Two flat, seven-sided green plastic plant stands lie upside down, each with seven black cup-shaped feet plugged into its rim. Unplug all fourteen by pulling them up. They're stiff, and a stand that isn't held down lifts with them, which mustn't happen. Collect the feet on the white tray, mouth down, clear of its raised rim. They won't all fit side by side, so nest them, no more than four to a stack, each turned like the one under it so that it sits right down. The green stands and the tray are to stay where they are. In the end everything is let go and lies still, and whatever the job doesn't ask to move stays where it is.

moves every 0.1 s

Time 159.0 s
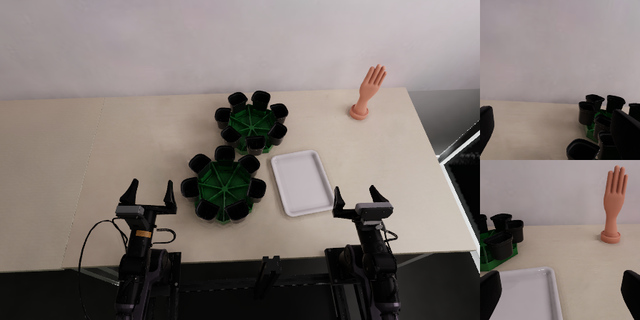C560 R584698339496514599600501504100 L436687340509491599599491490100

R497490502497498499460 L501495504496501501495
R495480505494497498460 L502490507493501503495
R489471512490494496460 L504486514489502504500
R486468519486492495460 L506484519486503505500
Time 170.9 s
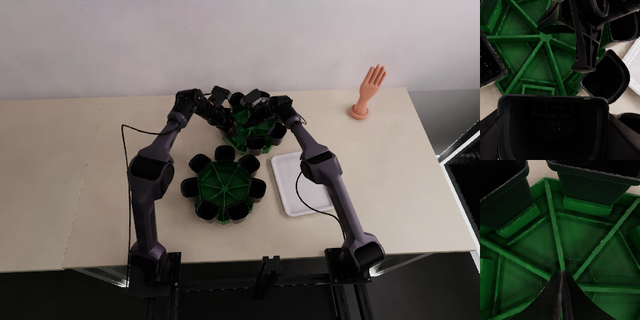C560 R508737432457584532569508572000 L488711408544586525573482435074

R511475498487518517538 L501505488486496482490
R510477498487518517538 L505505488487497482490
R509476499487518517527 L508501490489498481490
R509476499487518517508 L510500492490498481490
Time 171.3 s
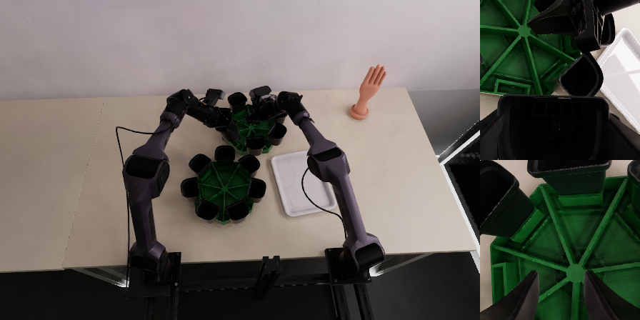C560 R511731430448581527579532553037 L489710404560578516570458442074

R510476499487518516500 L512498494491498481490
R511477498486518516500 L514497495491498482490
R511478498486518516500 L515496496492498482490
R511478497486518516500 L515496497492498482490
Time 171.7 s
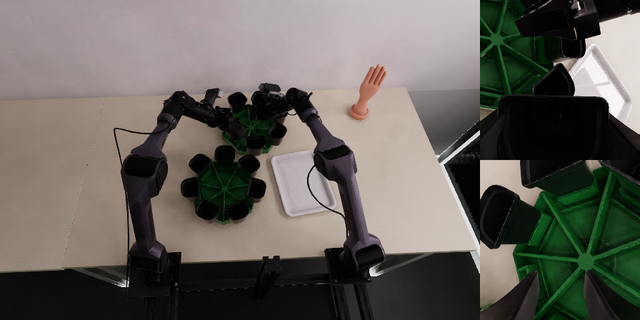C560 R514726428441577525580551532038 L494707403574566513562442448074

R511478497486518516500 L515494498493498482490
R511478496486517516500 L515493499494498482490
R511477496485517516500 L514491500495498483490
R511478496485517516500 L513490501495498484490
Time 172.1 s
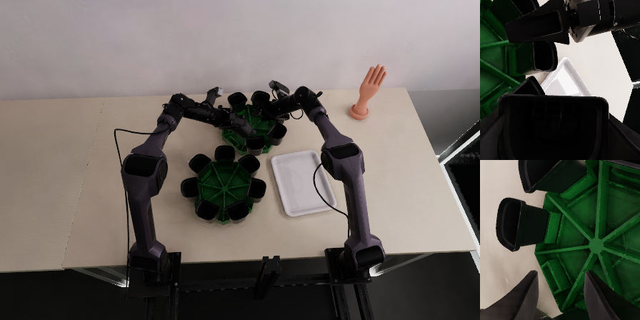C560 R516721426434571523574566508038 L499703403584553512552429452074

R511478495484517516500 L512490502496498484490
R511479493484516515500 L511490502496498484490
R511479492483516515500 L509490502496498485490
R510478491483515515500 L508490503496497486490
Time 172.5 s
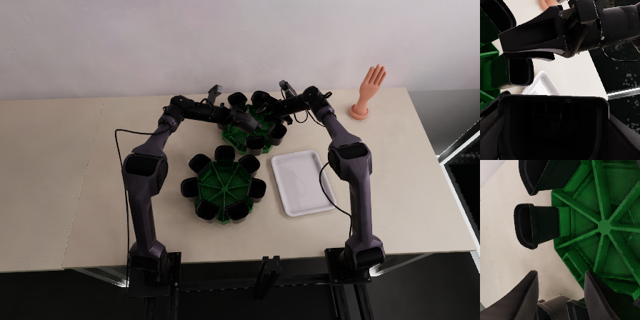C560 R519716423428565522563576484038 L503698404591540514542421455074

R510478490483514516500 L507489504497497486490
R510479489483514516500 L505490504497497487490
R510479489482513516500 L504490505497497488490
R509479488481513516500 L502491505497497488490
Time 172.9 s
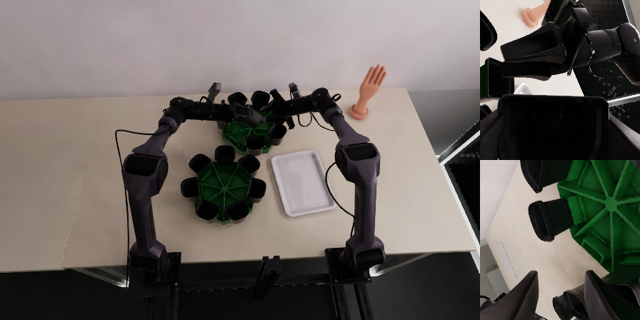C560 R521711420421557522547579461038 L506693405594529516533416457074

R509478487481512516500 L501492506497498489490
R509478486481512516500 L499493506497498489490
R509478486482512516500 L499494505497498490490
R508478486481511516500 L497493505498498491490
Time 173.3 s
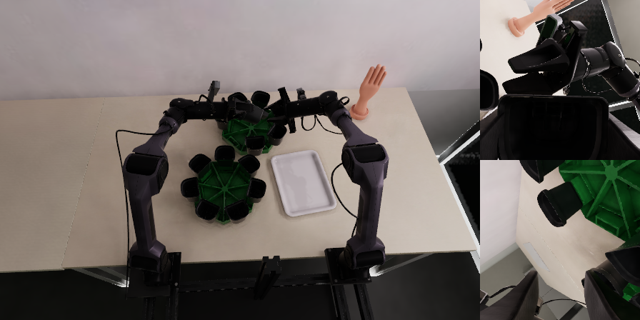C560 R523706415416549522529576441038 L507689406596520518526412459074

R508477487481511517500 L496495505498498492490
R508477486481511517500 L496497504498498493490
R508477486481510517500 L496499504498499494490
R507477486481510517500 L496501503498499495490
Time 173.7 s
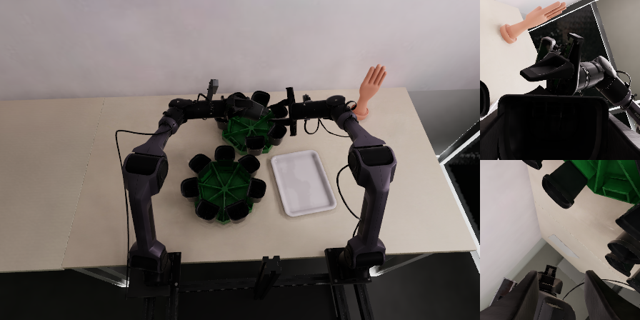C560 R525701411411539523509565425038 L507686407597515519522411460074

R507476487481509518500 L496501502498499496490
R506477488482509517500 L495502503499499496490
R505481491487506513500 L496502502499499496490
R504483493489506512500 L496503502499499497490
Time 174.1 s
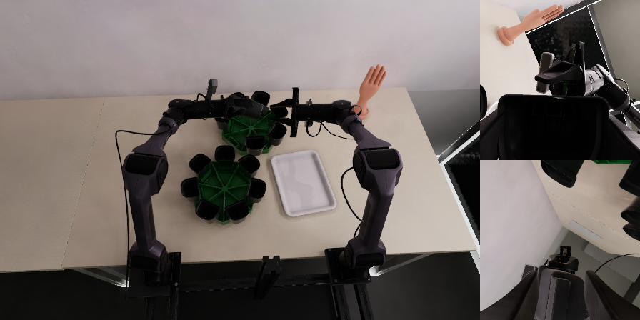C560 R526696408408530525494552415038 L507686407597513520520411460074

R504484493489505511500 L496503502498500497490
R503485493489505512500 L496503502498500497490
R503486494491504510500 L496502502499500497490
R500488496492504509500 L497502502
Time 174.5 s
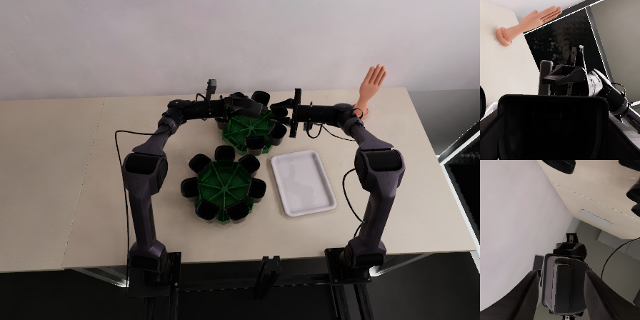C560 R526693407407524527485543411038 L506686408597512520519410461074

R498489498493504508500 L498502501
R496490499493503507500 L499502500
R497492499495502505500 L499503500
R498493498497502504500 L499502500
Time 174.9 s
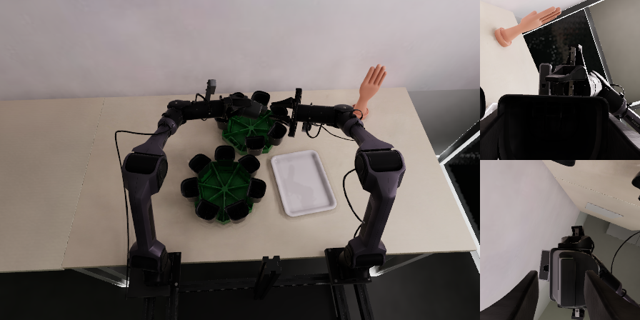C560 R525691407406521528481537409038 L506686408597511520518410461074

R499494498498501503500
R499495498
R500495498
R500495498
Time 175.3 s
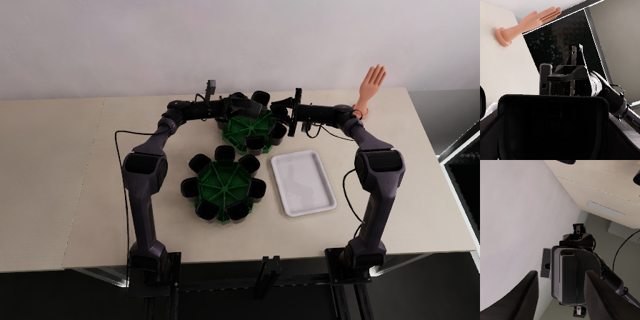C560 R525691407406520529480537409038 L505686408597511520518410461074

R500496498
R500497498
hold
hold
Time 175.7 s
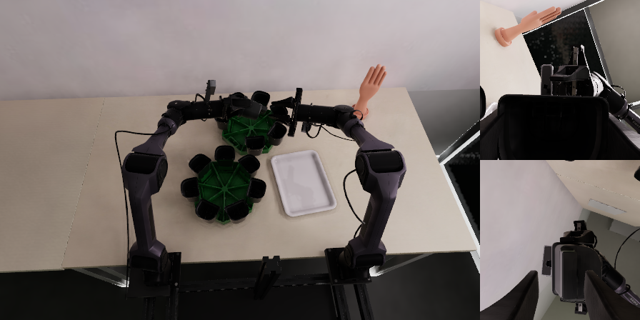C560 R525690407406519529479536409038 L505686408597511520518410461074

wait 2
R496502500500502500500
R492503500500504500500
R487504502501505500500
R485504504502505500500
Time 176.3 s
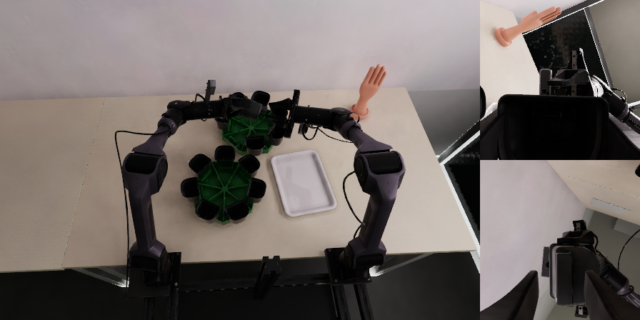C560 R522691406407518532476534409038 L505686408597511520518410461074

R485504506502504499500
R485504507
R489504507501501499494
R493504507501501499494
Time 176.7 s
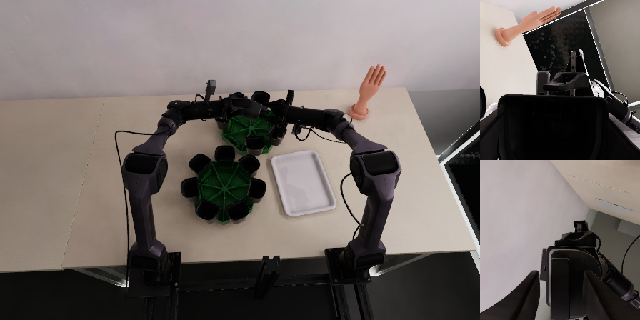C560 R517691406407518533474535410034 L505686408597511520518410461074

R497504507501501499465
R500506507501501499467
R500506506501501499482
R501505506501501498489
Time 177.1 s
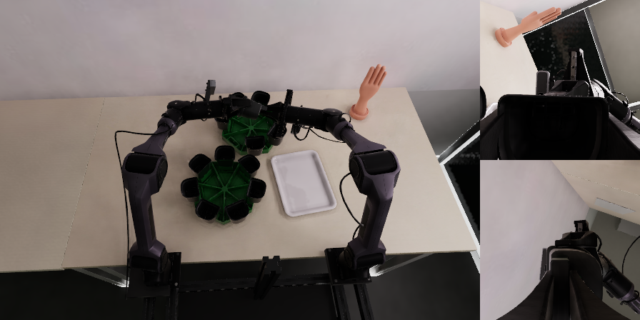C560 R516691407407517533474535410011 L505686408597511520518410461074

R501505506501501498489
R501505505500501499490
R501505504 L501500500499500500525
R501504503 L501500499499500500525
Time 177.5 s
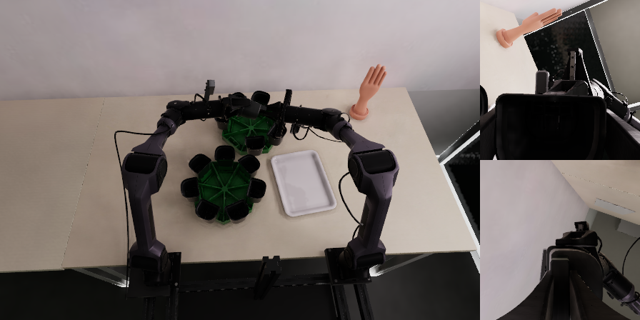C560 R516692408408518534474535410011 L505686408597511520518410461088

R501503502 L501499499499500500518
R501498499
R500496498
R500497498
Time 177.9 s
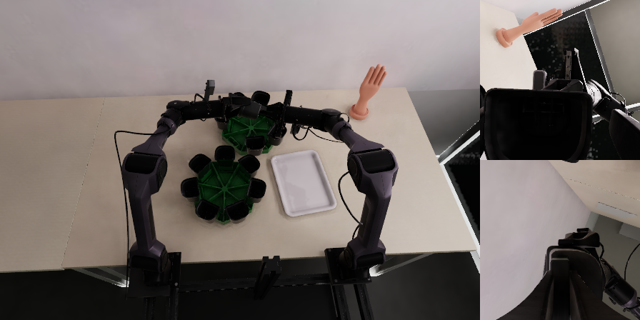C560 R516693408408519534473535410011 L505686408597511520518409462098

R500497498
R508498496 L493497501501499501500
R516500493501498500490 L485495503501497501500
R522507489504497495490 L481496505504497506500
R524514485507496490490 L478499507508498512500
